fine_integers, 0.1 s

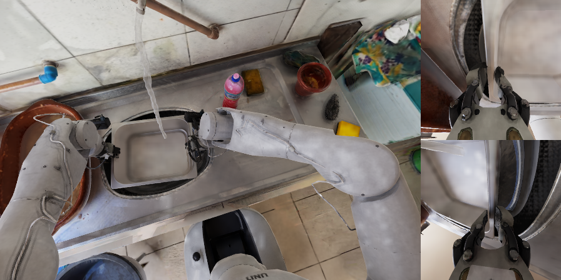R 484 56 107, 5 41 -91, -13 -90 -41, 17. L 546 360 107, 1 5 -100, -13 -99 -5, 16. Camera 310 31 819, 27 -7 -96, -27 -96 0
48401,5607,10742,-27122,1899,-351,1654,54597,35989,10697,-30875,2025,-39,1572

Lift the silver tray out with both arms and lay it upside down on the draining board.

48536,5505,10833,-27150,1785,-362,0,54607,35974,10720,-30887,2012,-47,0
